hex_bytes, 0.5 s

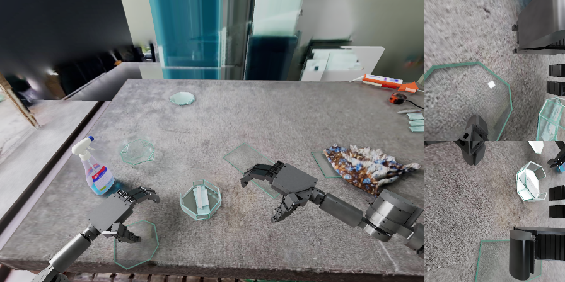R 173 600 351, -36 93 -8, 34 5 -94, 121, tips -60 -29 152, -100 -165 147, -76 -186 143, -6 -90 65. L -263 703 329, 36 93 -6, 15 0 99, 120, tips -63 53 146, -92 187 127, -70 213 122, -11 105 32. Base. Camera 730, -1 69 73, 100 1 0

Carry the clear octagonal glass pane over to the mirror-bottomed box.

8008008008008008000108008008008008008008008008008008008007F576C8108088167F30A68008008008008008008008008008008008008008007FE
